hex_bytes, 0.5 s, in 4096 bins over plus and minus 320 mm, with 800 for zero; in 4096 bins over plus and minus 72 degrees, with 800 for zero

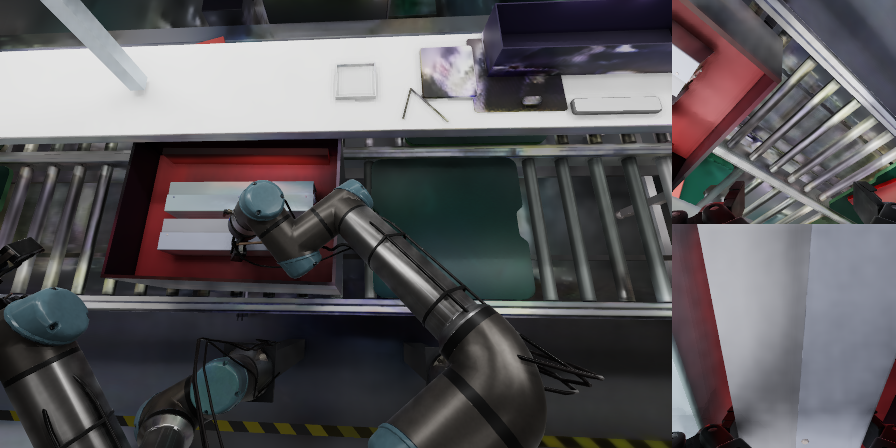R -319 805 210, -49 87 0, -2 -1 -100, 88. L -654 576 104, -33 86 39, -76 0 -65, 88. Camera 1037, -6 96 28, 100 7 0

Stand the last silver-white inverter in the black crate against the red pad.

79B802757800800800000800800800800800800000
